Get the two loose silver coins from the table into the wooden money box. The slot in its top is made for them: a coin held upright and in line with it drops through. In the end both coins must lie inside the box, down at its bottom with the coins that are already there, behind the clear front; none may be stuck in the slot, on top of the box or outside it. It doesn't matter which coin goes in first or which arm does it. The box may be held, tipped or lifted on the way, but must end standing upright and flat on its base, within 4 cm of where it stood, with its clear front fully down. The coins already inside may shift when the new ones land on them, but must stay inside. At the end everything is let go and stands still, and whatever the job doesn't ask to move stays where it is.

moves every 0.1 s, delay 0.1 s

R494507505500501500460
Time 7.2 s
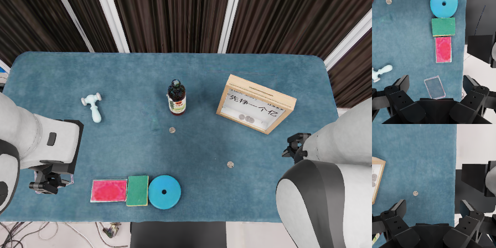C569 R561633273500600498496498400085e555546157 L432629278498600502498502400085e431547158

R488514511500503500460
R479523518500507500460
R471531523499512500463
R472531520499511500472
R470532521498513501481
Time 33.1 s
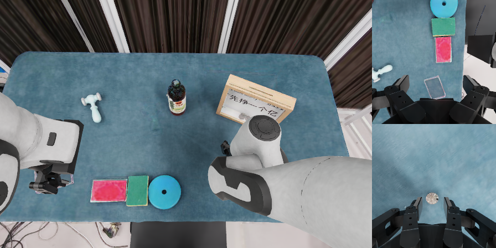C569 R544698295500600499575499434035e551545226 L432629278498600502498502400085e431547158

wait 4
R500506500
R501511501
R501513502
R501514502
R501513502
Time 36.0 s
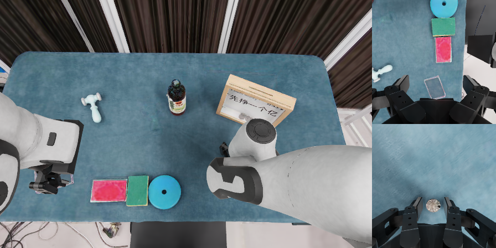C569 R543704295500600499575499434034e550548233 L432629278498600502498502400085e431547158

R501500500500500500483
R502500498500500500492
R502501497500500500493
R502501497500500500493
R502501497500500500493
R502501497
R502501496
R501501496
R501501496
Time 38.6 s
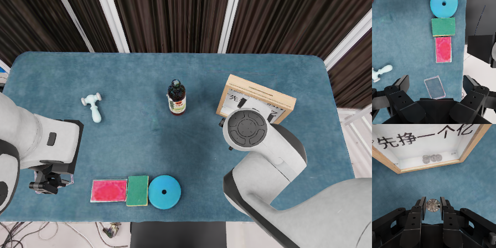C569 R544669313521593532583501444022e555539208 L432629278498600502498502400085e431547158

R517434526524499483490
R518438527525499483490
R519439527526498484490
R519442528527498484490
R519445528528498485490
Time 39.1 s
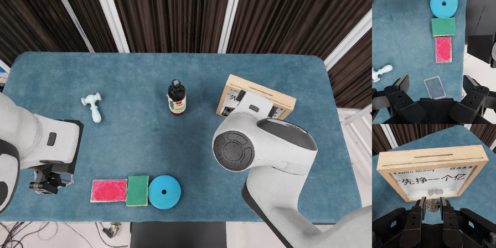C569 R547652322533576556587499450022e556538200 L432629278498600502498502400085e431547158

R519448528529499485490
R518450528529498486490
R517455528530498487490
R516458529531497488490
R516467529531496489490
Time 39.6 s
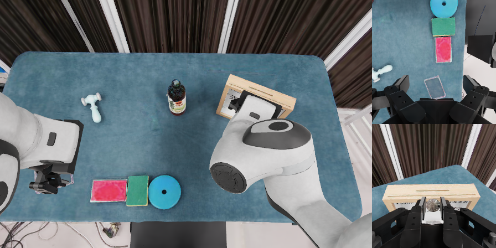C569 R553641329541551576589496455022e555538199 L432629278498600502498502400085e431547158

R515476527531496489490
R512489524528496491490
R508496521525496493490
R504498519522496495490
R501496517517496498490
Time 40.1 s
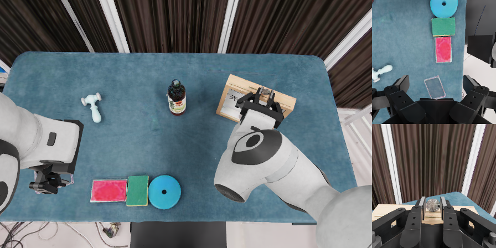C569 R559641335542524587590495457022e553539206 L432629278498600502498502400085e431547158

R498492515514497500490
R497487514511497501490
R496484514511497501490
R496484514510497501490
R496487514510497501490
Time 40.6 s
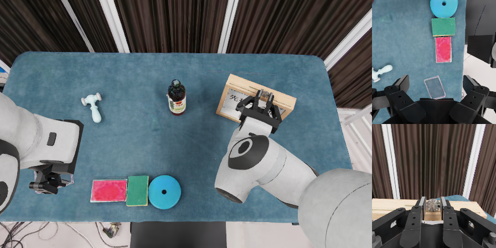C569 R560646337542518589591495458022e552540214 L432629278498600502498502400085e431547158

R497489513509497501490
R496489513508498501490
R496489512507498502490
R496489511507498502490
R496489511507498502490
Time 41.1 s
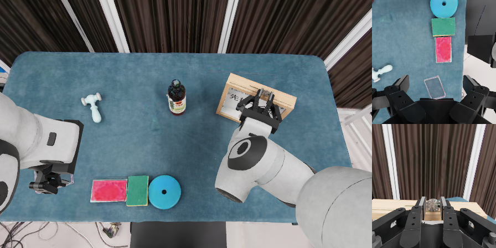C569 R561646337542516589591496458022e552541215 L432629278498600502498502400085e431547158

R496489511507498502490
R496489511507498502490
R495489511506498502490
R496490509505498501490
R497490506504499500490
R498491503
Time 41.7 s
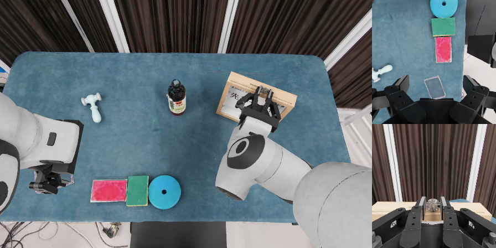C569 R560645340540513591591499459022e552541217 L432629278498600502498502400085e431547158

R499493500
R500496499
R501497498
R502498497
R501498497
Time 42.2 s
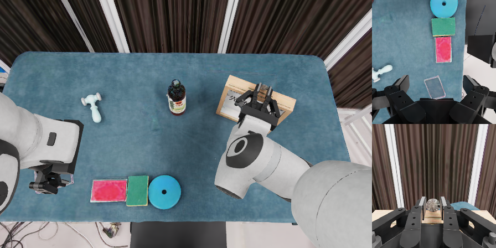C569 R559644341540511591592500460022e552541217 L432629278498600502498502400085e431547158

R501498497
R501498497
R501498497
R501498497
R501499497
R501499497
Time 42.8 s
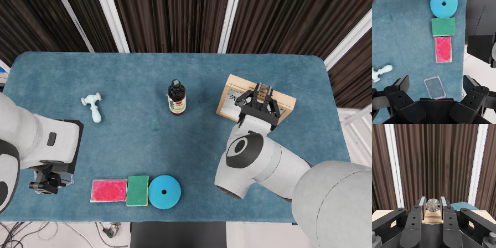C569 R559644341540511591592500460022e552541217 L432629278498600502498502400085e431547158

R501500498
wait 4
R500502500
R500504500
R500506500
R500508500
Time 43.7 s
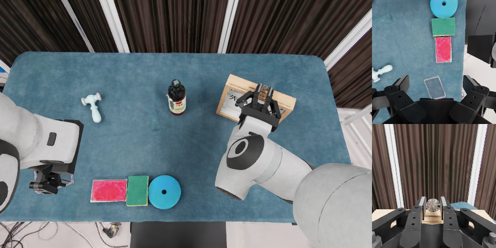C569 R560643340540511591592500460022e552541216 L432629278498600502498502400085e431547158

R500507501
R500506502
R500505502
R500505503
R500505503
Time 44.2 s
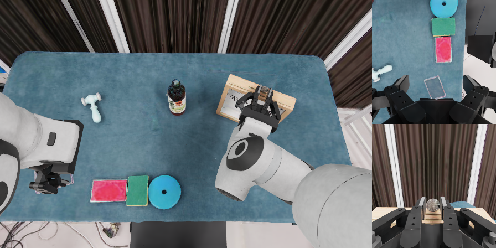C569 R560644339540511591592499460022e552541216 L432629278498600502498502400085e431547158

R500504503
R500503503
R499501503
R499499503
R499499503
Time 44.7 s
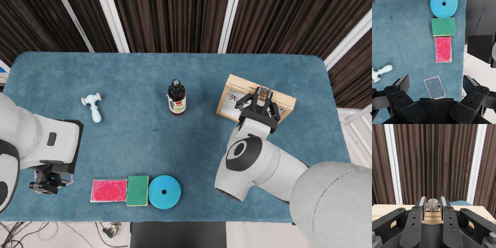C569 R560646339540511591591499460022e551542218 L432629278498600502498502400085e431547158

R499499502
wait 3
R500502499
R500502499
R500505500
R500507500
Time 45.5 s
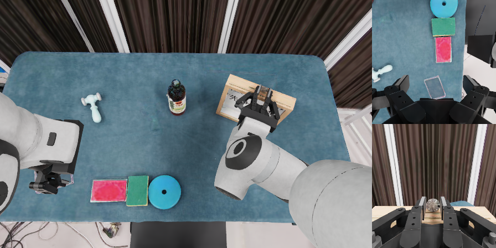C569 R560646340540511591591500459022e551542218 L432629278498600502498502400085e431547158

R500506500
R500505500
R500502500
hold
hold
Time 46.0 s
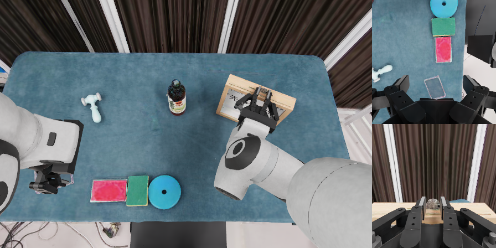C569 R560647340541512591591500459022e551542219 L432629278498600502498502400085e431547158

hold
hold
hold
hold
R499500500500499500514
R500500499500500500514
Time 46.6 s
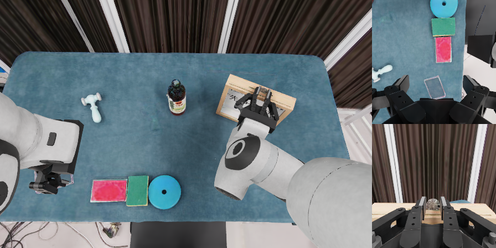C569 R560647340540511591592500460022e551542220 L432629278498600502498502400085e431547158

R500500499500500500514
R501499499500500500505
R500492498
R499484496
R496471488
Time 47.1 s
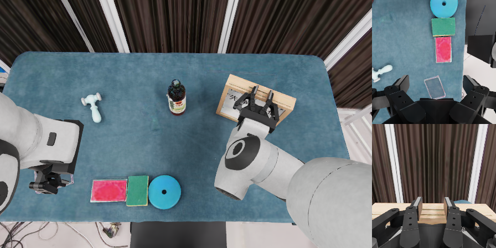C569 R559647340540511591592500460035e551542218 L432629278498600502498502400085e431547158

R492459480
R489456470
R488457461
R492470465497501500500
R496482472497501500500
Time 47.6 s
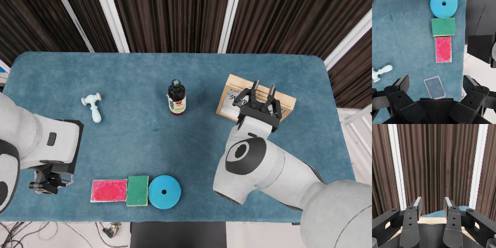C569 R556635337539509592592501461035e552539208 L432629278498600502498502400085e431547158

R500493480497502500500
R502499486496502500500
R501502489496502500500
R501501491496502500500
R500499492
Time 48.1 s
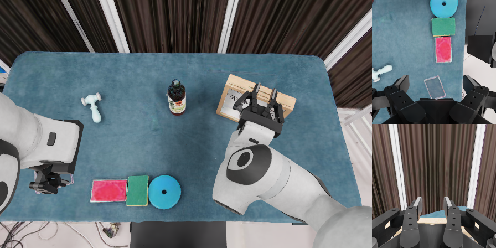C569 R556632333539510592592501461035e554538201 L432629278498600502498502400085e431547158

R500498494
R500498496
R501499498
hold
hold
